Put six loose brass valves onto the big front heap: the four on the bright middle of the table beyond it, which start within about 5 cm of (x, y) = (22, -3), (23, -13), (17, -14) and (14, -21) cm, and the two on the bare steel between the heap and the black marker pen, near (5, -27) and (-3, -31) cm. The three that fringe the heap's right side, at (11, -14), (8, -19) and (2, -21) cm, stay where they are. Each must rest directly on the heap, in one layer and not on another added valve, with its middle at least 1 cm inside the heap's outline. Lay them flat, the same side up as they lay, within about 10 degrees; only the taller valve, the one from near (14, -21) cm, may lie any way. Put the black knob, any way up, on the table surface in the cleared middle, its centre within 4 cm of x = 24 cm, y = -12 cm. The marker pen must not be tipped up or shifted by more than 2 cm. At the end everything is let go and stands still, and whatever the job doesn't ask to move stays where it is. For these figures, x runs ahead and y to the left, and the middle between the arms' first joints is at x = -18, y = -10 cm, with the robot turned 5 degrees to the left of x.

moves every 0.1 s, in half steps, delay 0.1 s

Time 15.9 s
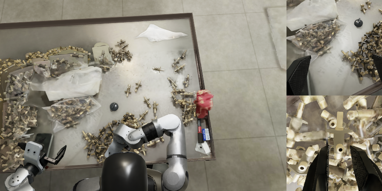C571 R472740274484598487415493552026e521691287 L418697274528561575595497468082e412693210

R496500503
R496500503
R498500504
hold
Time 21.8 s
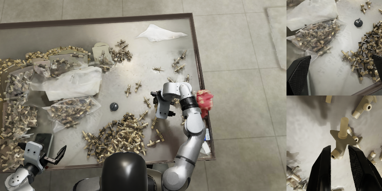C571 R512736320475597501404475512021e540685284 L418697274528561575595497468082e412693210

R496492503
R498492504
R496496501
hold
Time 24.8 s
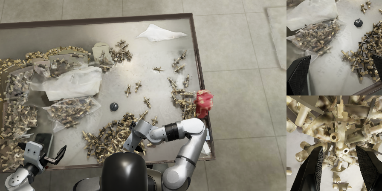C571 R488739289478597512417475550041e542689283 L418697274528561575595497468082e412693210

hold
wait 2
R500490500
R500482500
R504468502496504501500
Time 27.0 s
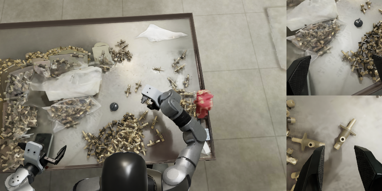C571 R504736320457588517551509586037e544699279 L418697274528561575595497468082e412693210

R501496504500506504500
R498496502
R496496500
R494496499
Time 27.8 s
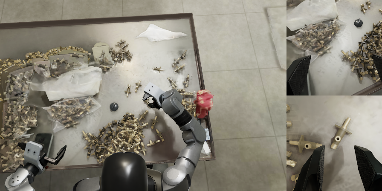C571 R505736321455588518555511583037e544699279 L418697274528561575595497468082e412693210

hold
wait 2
R494516503500508498500
R487534506498516498500
R485548506498520500500
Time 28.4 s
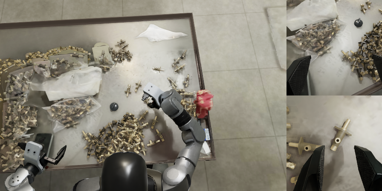C571 R503737321456588519556511582037e542700279 L418697274528561575595497468082e412693210

R495552509500520498500
R499540508500514498500
R501528506502508498500
R503516504502504498463
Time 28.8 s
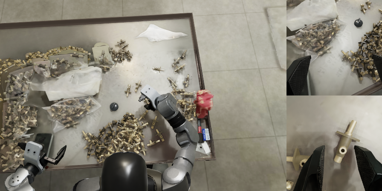C571 R501744322457588522564512576037e539706278 L418697274528561575595497468082e412693210

R502508500500502498463
R500504500500500500479
R500504500500500500488
R500504500500500500488
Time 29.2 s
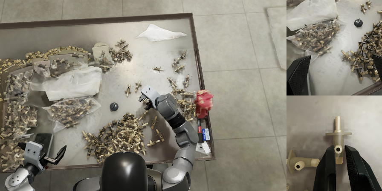C571 R501745322458588523565511575013e538707278 L418697274528561575595497468082e412693210

R500504498500500500488
R500488498
R500474498
R500456498
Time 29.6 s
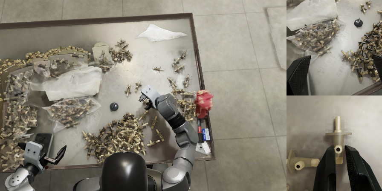C571 R502745322458588523565511575013e538707278 L418697274528561575595497468082e412693210

R498444500
R498454498
R499468496
R499484496
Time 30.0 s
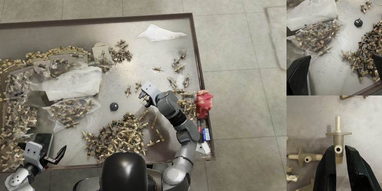C571 R502737323459588524566510575012e539702280 L418697274528561575595497468082e412693210

R498492498
R498496498
R498498498
hold
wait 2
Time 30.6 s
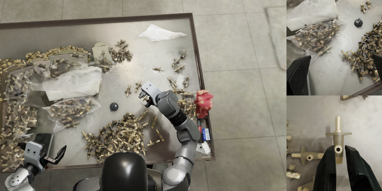C571 R502735323459588524566511575012e539701280 L418697274528561575595497468082e412693210

hold
hold
R491496489500490498490
R483496478500482498490
R458492446500458500490
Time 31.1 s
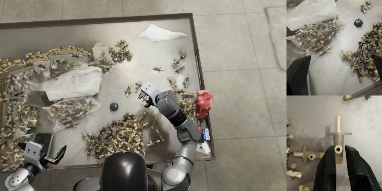C571 R501735322458588522563510577012e539701280 L418697274528561575595497468082e412693210

R439490422498438500490
R422488400500422500490
R415492389498414500490
R415500385498412500490
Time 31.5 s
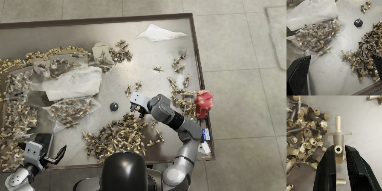C571 R490732308453588506530510595012e539699281 L418697274528561575595497468082e412693210

R415506385498412502490
R432522401498426502490
R446532419498440500490
R466536449498462500490
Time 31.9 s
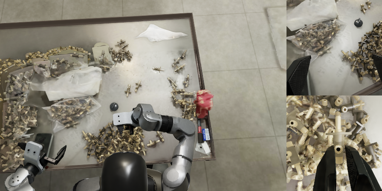C571 R476734289456588482481511598012e533697284 L418697274528561575595497468082e412693210

R477534473500478500490
R489526495500494500490
R494518499
R498510504500502502516
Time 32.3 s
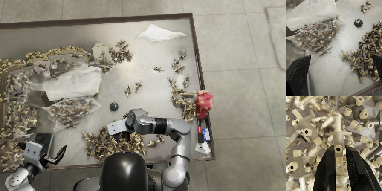C571 R473739284460588474467512594012e530699284 L418697274528561575595497468082e412693210

R496506503502502502516
R496504503502502502512
R498504504
hold
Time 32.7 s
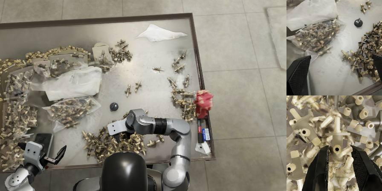C571 R473739284460588475467512594027e530700283 L418697274528561575595497468082e412693210

hold
hold
hold
hold
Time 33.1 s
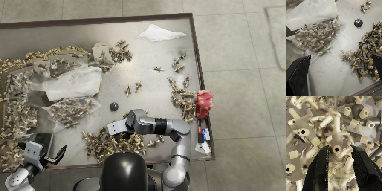C571 R473740284459588475467512594027e530700283 L418697274528561575595497468082e412693210

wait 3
R500488500
R500478500
R501462504500506500500
R505452509500512500500
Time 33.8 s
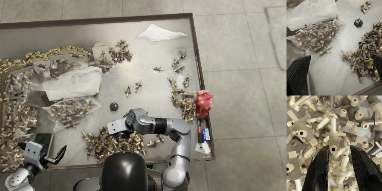C571 R472738285458588477468510594027e530700284 L418697274528561575595497468082e412693210

R510462530500536504507
R516478550503556506507
R521490571505578509500
R526492584507590509500
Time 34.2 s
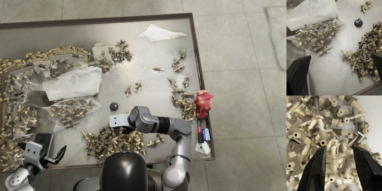C571 R474732292451587489492508599033e531699283 L418697274528561575595497468082e412693210

R528494586507596509500
R527494574501594512500
R523494573500594514500
R525496578502592514500
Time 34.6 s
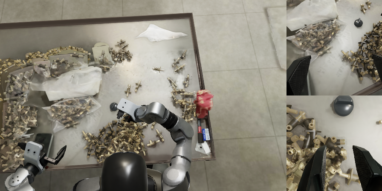C571 R479733308452584526550502587033e533703282 L418697274528561575595497468082e412693210

R528498586506594513500e499522488
R526504586508596513500
R524508584508596513500
R528508586509596511500
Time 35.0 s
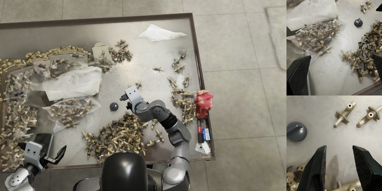C571 R483734323469579553589505545033e531708279 L418697274528561575595497468082e412693210

R532504583509588507500
R531504574507578505500
R522498553508554503500
R516498536506536501500
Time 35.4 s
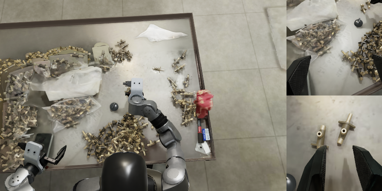C571 R487736336495577564599510495033e523710279 L418697274528561575595497468082e412693210

R508496517506516499500
R499492508504504499500
R496490503
R494492501e492502497
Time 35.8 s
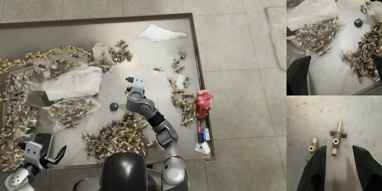C571 R490736339503576565598510483033e520709279 L418697274528561575595497468082e412693210

R492490501e492502497
R496492501
R496494501
R494494499
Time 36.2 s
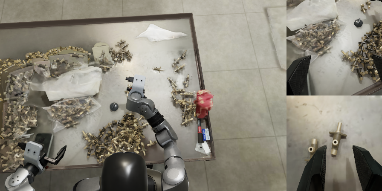C571 R490736340504576565598510483033e519710279 L418697274528561575595497468082e412693210

R494496499
R496496501
hold
hold
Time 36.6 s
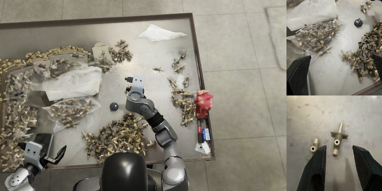C571 R489735340503575566598510484033e519709279 L418697274528561575595497468082e412693210

hold
hold
R499518510
R498534520500498500500
R499546522500498500500
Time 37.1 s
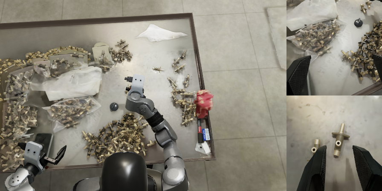C571 R489737341502575566598510485033e519709279 L418697274528561575595497468082e412693210

R500550520502496500500
R499540512
R499526508
R500514502500500498467
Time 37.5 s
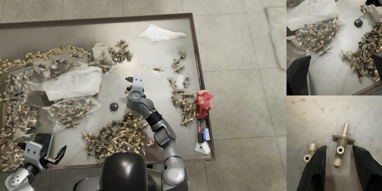C571 R488744344501575566598511486033e518709279 L418697274528561575595497468082e412693210

R502508500500500498467
R500502500500500498482
R500500500500500500488
R500500500500500500488
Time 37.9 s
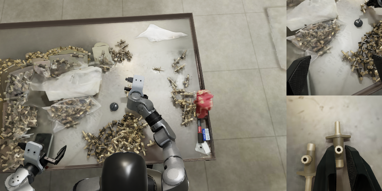C571 R488745344501575566599510486012e518709279 L418697274528561575595497468082e412693210

R500500500500500500488
R500486500
R500472500
R500454500
R498444502
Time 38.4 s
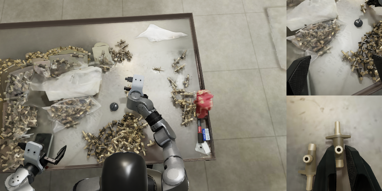C571 R489743344502575566599509487012e518708280 L418697274528561575595497468082e412693210

R498452502
R498464500
R502480500
R500488502
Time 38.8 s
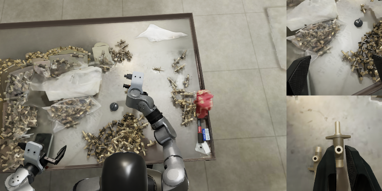C571 R488736344502575566599509487012e518706281 L418697274528561575595497468082e412693210

R502492502
R500494502
R500496502
R500496502
R500496500
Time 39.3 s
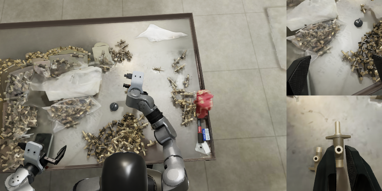C571 R488735344502575567599510487012e518706281 L418697274528561575595497468082e412693210

hold
hold
hold
hold
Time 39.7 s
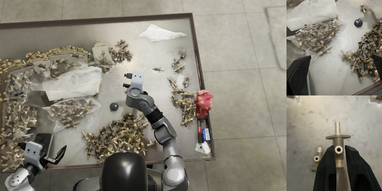C571 R488735344501575567599510487012e518706281 L418697274528561575595497468082e412693210

R497498490500490500490
R497496477500482500490
R487492446500458500490
R478488421500438500490
R470482400502418500490
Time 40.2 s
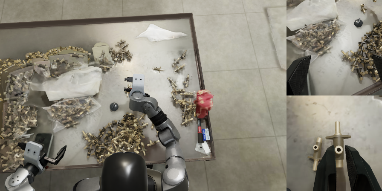C571 R488735338492575566600510501012e523709279 L418697274528561575595497468082e412693210

R464482387500410502490
R463488379500406502490
R463494375498406504490e542502485
R469500377498408502490
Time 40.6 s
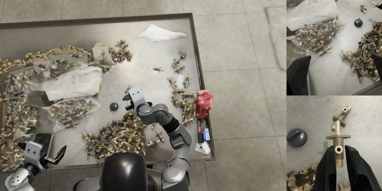C571 R484732320460574554585509552012e534711276 L418697274528561575595497468082e412693210

R472504380496410501490
R482520403498426500490
R491536422498442498490e538492487
R497540455500466498490e542486489
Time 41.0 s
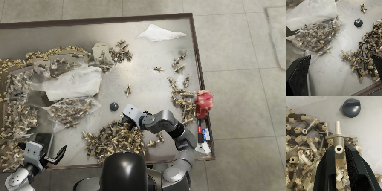C571 R479733300437574525547511588012e538712274 L418697274528561575595497468082e412693210

R495540471498478500490
R488526484497490506490
R497522496
R498510500498502502517
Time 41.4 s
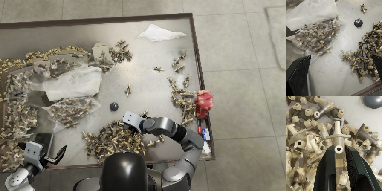C571 R478739295435574516535510593012e544710273 L418697274528561575595497468082e412693210

R502506502500502500517e506496499
R502504502498502502512e506496501
R502504502
hold
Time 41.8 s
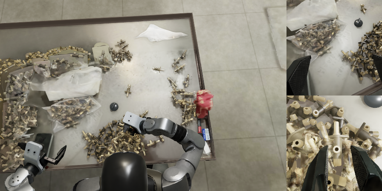C571 R478739295435574517534509593027e544709272 L418697274528561575595497468082e412693210

R502504502
R501502504
hold
hold
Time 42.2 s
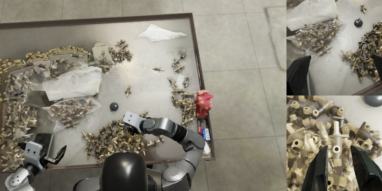C571 R478740295435574516535510593027e545709272 L418697274528561575595497468082e412693210

hold
hold
R500488500
R500478500
R499462506500506498500
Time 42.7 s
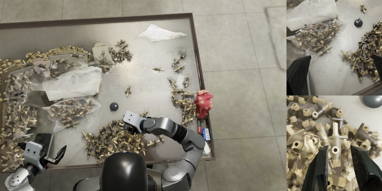C571 R478739295434574516536511593027e544709273 L418697274528561575595497468082e412693210

R498450514500512498500
R501462544500534496508e485474524
R507480573501554494508e485476522
R504496599501574494505
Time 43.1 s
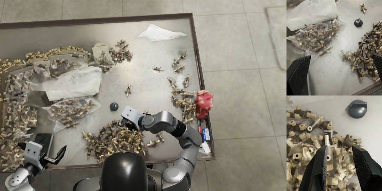C571 R478731301439574527548508587033e540707276 L418697274528561575595497468082e412693210

R502504613501586494500
R507512624501592492500
R512518628503594490500
R516520619505586491500e414498512
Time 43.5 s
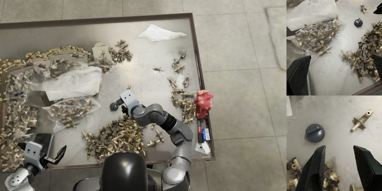C571 R477732321461575553585506553035e531706280 L418697274528561575595497468082e412693210

R519520607505578489500e414488510
R519512579505556491500
R521506559505538491500
R514502530505518495500
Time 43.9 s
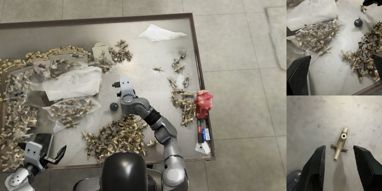C571 R478736337490576564599502514035e518705282 L418697274528561575595497468082e412693210

R504496513504506497500
R499490506
R498490504
R498490504
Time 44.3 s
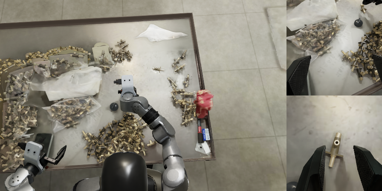C571 R479737339494576564600501508035e516704282 L418697274528561575595497468082e412693210

R498490504
R498492502
R498494502
R498496502
hold
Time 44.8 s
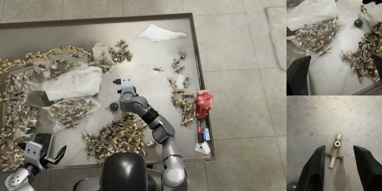C571 R479736339494575565600500508035e516703282 L418697274528561575595497468082e412693210

hold
hold
R499516510
R498534520
R499550522500504500500
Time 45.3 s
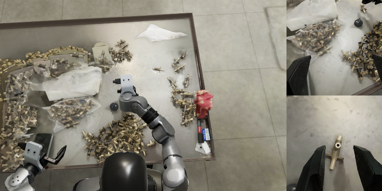C571 R479737340494575566600500509035e515703282 L418697274528561575595497468082e412693210

R500556520
R501542512
R505530509
R501514504500500500465
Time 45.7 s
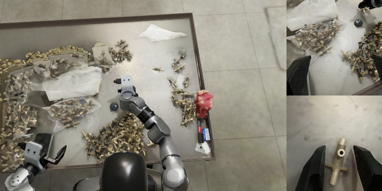C571 R478745343495575566600500507035e512702282 L418697274528561575595497468082e412693210

R500508500500500500465
R500504498500500498480
R498504498500498498489
R498504498500498500489
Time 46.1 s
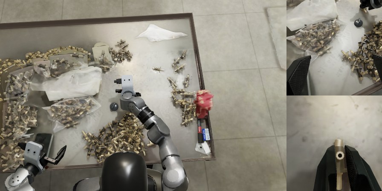C571 R478746344495575566600500507012e511702282 L418697274528561575595497468082e412693210

R498504498500500500489
R500490498
R500476498
R498458498
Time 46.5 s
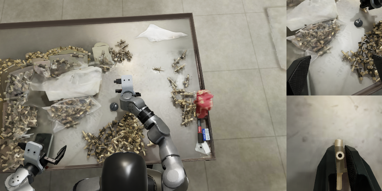C571 R478745344496575566600499507012e511702282 L418697274528561575595497468082e412693210

R498446500
R496450500
R494464499
R496478500
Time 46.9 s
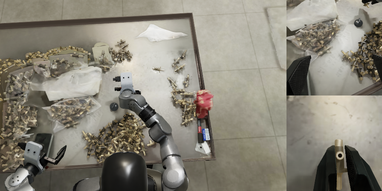C571 R479738344496575566600499507012e513700283 L418697274528561575595497468082e412693210

R498486502
R498492502
R498492502
R498492502
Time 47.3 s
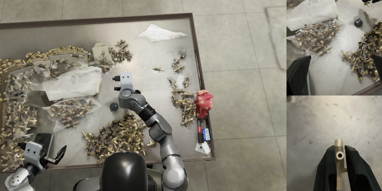C571 R478737343496575566600499507012e513700283 L418697274528561575595497468082e412693210

R500492502
R498494502
R498496502
hold
hold
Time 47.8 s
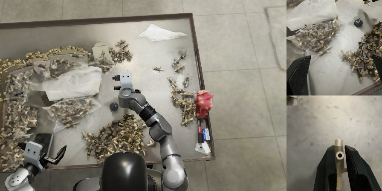C571 R478735344495575567600500507012e513699283 L418697274528561575595497468082e412693210

hold
hold
R494498485498490500490
R490494470498482500490
R474484432500456500490
